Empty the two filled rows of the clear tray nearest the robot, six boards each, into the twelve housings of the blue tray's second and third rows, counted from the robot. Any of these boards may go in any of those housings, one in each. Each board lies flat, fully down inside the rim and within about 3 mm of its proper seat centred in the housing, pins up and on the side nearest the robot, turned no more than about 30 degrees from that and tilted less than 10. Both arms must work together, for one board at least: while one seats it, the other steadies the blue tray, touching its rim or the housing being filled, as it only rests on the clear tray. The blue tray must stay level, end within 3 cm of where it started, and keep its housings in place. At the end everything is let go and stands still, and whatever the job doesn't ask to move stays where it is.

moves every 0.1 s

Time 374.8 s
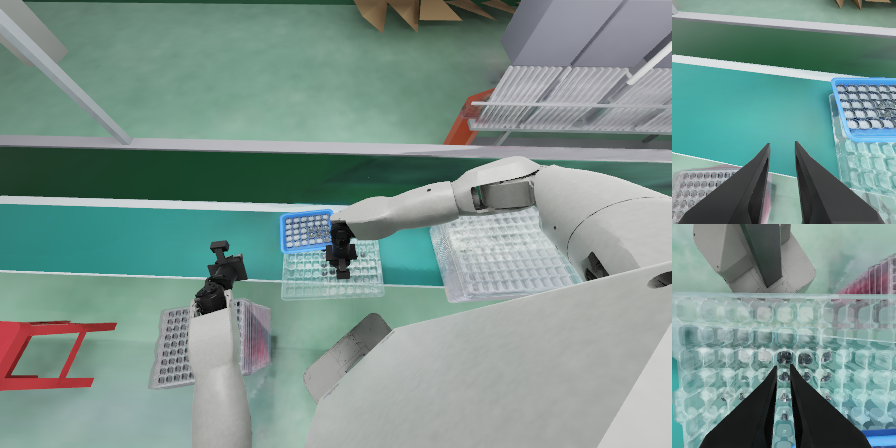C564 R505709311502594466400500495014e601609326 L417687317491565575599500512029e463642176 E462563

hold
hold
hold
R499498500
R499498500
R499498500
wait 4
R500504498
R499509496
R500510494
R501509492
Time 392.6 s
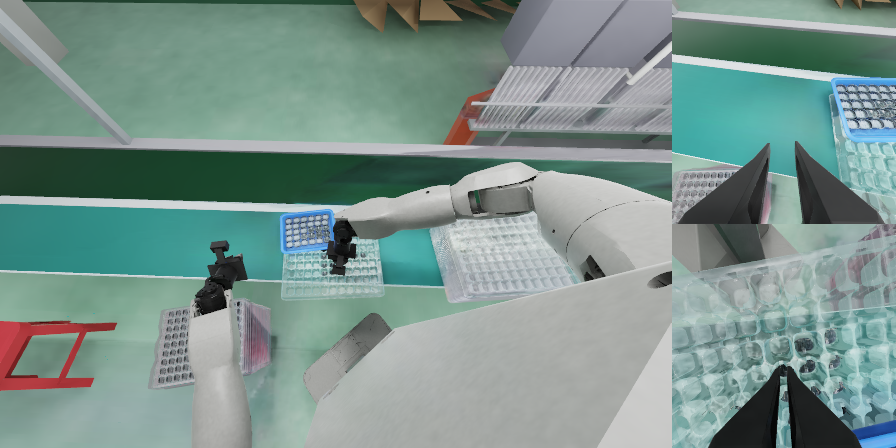C564 R504716317495594467401499513008e601611324 L417687317491565575599500512029e463642176 E462563

R501498500
R500498500
R500498500
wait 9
R500498502
R501498503
R501497505
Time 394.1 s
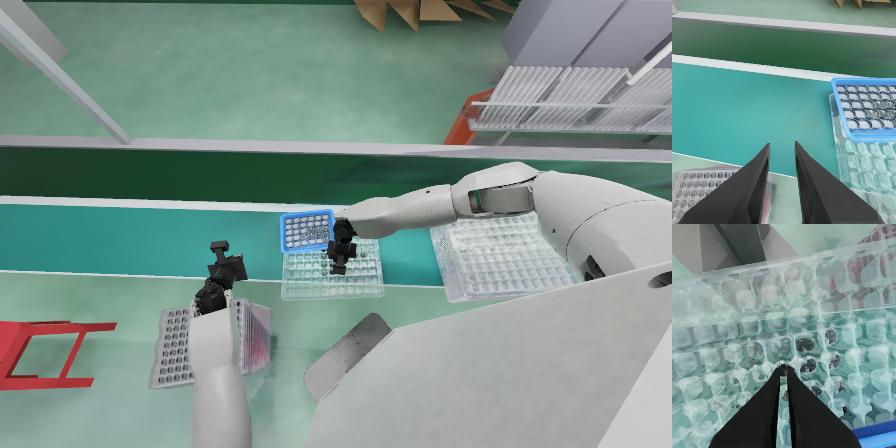C564 R504716316495594466401500513008e601611324 L417687317491565575599500512029e463642176 E462563

R500496507
R500492506
R500489505
R500483506
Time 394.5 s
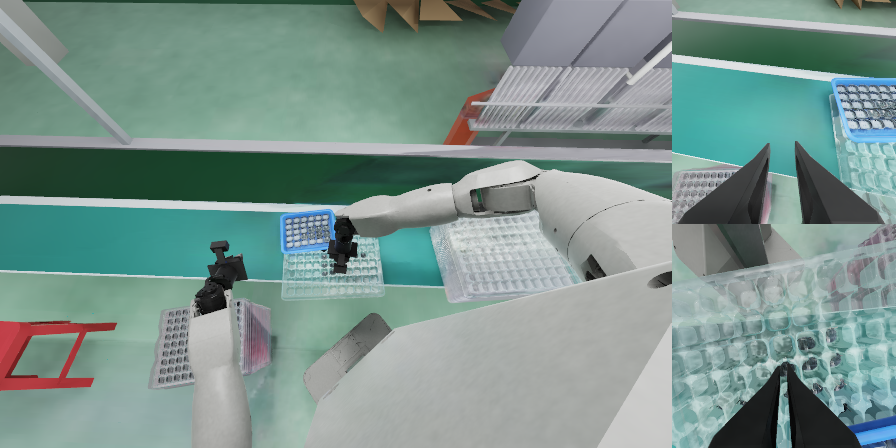C564 R505715317496593465401500513008e602611324 L417687317491565575599500512029e463642176 E462563

R499477506
R498471506502499500493
R497468507502498500493
R487465512501497501493
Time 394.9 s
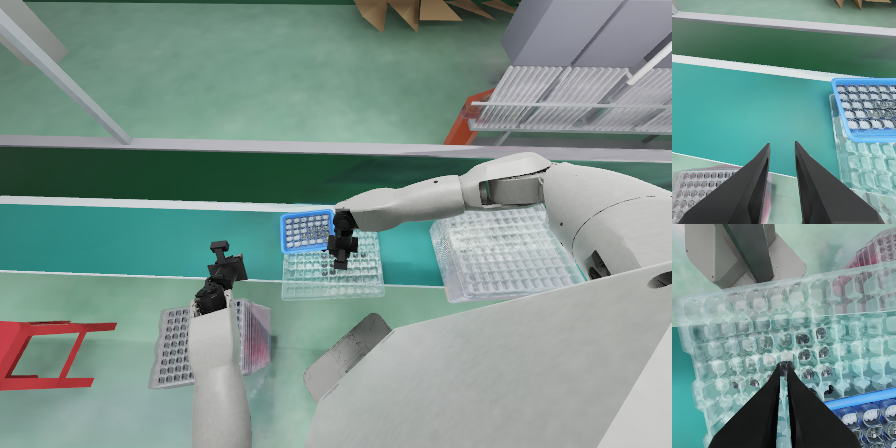C564 R505704318498594465401502510008e603607327 L417687317491565575599500512029e463642176 E462563

R479464518501497502493
R471475526502498502493
R469487530502498501493
R471495524
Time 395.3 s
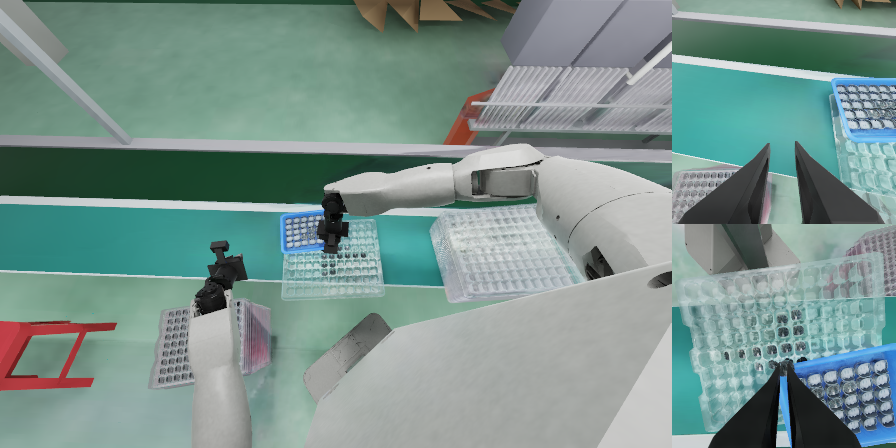C564 R496695329498594466400500508008e597605331 L417687317491565575599500512029e463642176 E462563

R471496522500498501493
R471497525500497501493
R472498524
R471496523501499501493
